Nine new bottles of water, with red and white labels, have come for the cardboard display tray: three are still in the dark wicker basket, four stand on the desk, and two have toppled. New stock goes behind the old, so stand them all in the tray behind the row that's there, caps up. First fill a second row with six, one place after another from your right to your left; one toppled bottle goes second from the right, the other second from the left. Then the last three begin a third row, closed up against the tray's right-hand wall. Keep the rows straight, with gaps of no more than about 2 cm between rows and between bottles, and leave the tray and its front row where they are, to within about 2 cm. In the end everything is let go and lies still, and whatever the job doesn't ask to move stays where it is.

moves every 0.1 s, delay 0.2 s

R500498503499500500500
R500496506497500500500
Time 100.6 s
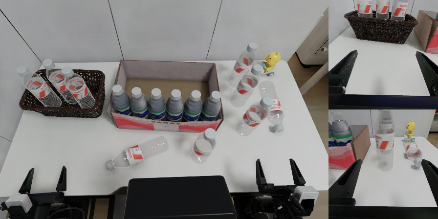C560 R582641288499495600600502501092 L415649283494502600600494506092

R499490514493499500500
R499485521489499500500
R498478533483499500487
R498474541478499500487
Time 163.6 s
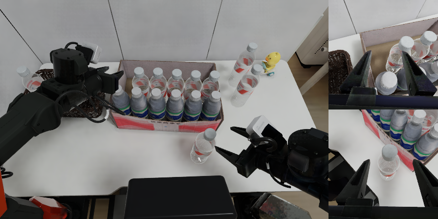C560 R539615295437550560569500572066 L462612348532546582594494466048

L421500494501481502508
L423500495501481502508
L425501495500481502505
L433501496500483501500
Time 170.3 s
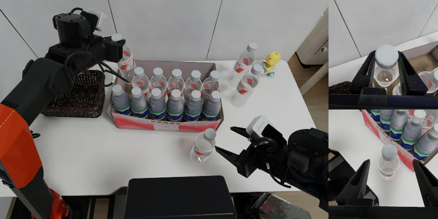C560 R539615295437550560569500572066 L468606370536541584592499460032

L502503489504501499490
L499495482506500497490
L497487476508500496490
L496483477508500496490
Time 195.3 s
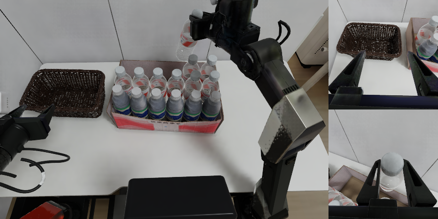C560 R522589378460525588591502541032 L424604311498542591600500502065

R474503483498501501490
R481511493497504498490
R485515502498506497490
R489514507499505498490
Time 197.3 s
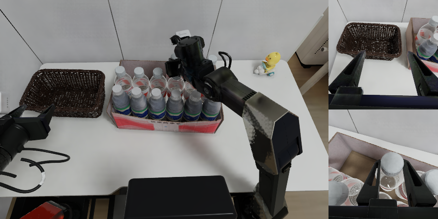C560 R510624371470548583594501534032 L424604311498542591600500502065

R498498499
R498499499
hold
hold
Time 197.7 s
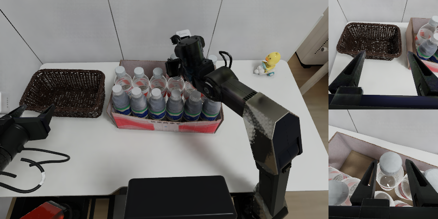C560 R511624371470548583594500533042 L424604311498542591600500502065

hold
hold
hold
hold
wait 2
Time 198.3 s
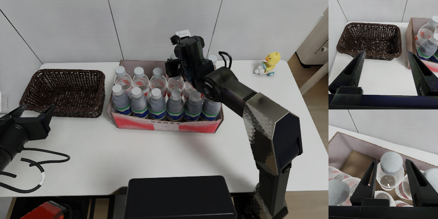C560 R510624371470548583594500534042 L424604311498542591600500502065

R500497499
R500494498500499499500
R501485494501498497500
R502475491502497496500
R509469481504495494500
R516466474505494493500
R531472464503498497506
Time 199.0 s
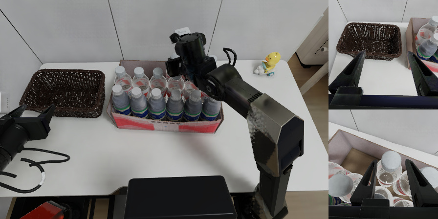C560 R511619368470549582593495537042 L424604311498542591600500502065

R543477458501502502506
R555482452501506503510
R560480450502508503508
R561481448503509504512
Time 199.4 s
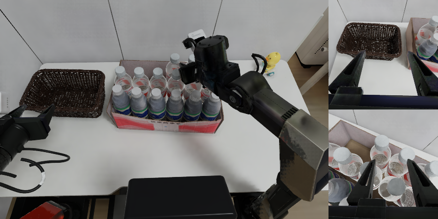C560 R523612355471549582592490539049 L424604311498542591600500502065

R562483447503510505508
R561485447503512505507
R559485448503513505500
R552487453504512504500
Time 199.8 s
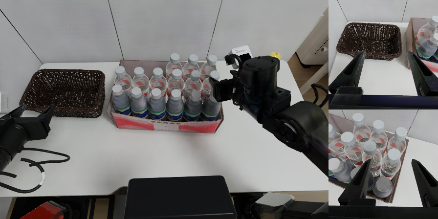C560 R548608336480547586597494525063 L424604311498542591600500502065

R547489458504512504500
R538491465503511503500
R533493471502510502500
R523495479502507502500
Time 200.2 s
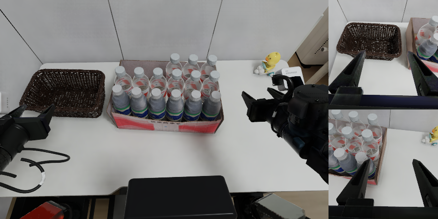C560 R564605322490544589599498512065 L424604311498542591600500502065

R518497484502505502500
R511499490501503501500
R507500494
R504501498
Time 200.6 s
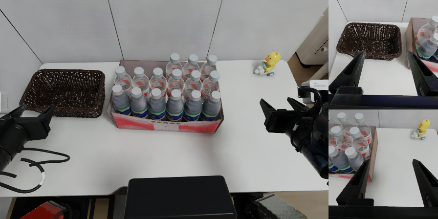C560 R572603315496541591600500504065 L424604311498542591600500502065

R503501499
R502501499
hold
hold
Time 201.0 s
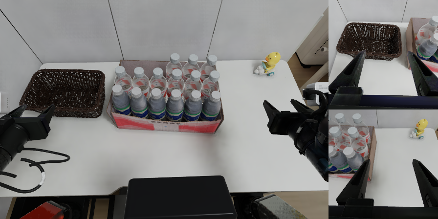C560 R573603314497541591600501503065 L424604311498542591600500502065

hold
hold
hold
hold
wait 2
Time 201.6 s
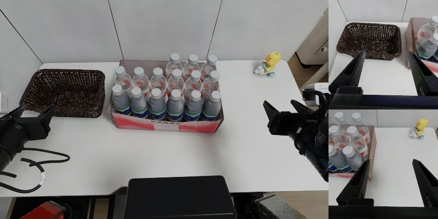C560 R573603314497541591600501503065 L424604311498542591600500502065

hold
hold
hold
hold
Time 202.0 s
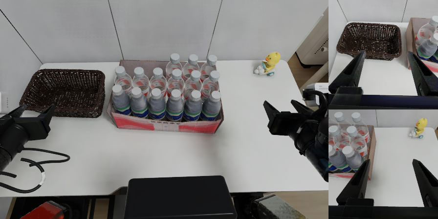C560 R574603314497541591600500503065 L424604311498542591600500502065

done
